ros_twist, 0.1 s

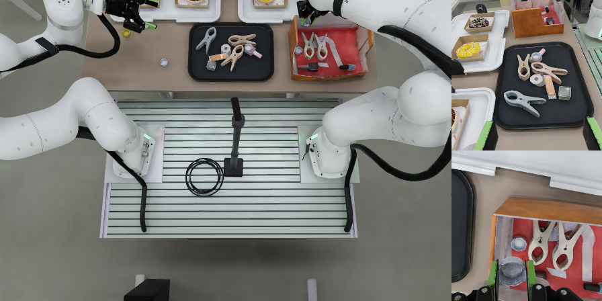R 377 -274 160, -1 12 -99, 15 -98 -12, 30. L 352 251 216, -2 -90 -44, -100 2 0, 88. Camera -315 8 1108, 22 1 -98, 1 -100 -1

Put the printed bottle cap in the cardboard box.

right_twist: {linear: {x: 0.015, y: -0.116, z: -0.110}, angular: {x: 0.08, y: 0.04, z: -0.32}}
right_gripper: {position: 0.000}
left_twist: {linear: {x: 0.000, y: 0.000, z: 0.000}, angular: {x: 0.00, y: 0.00, z: 0.00}}
left_gripper: {position: 0.088}
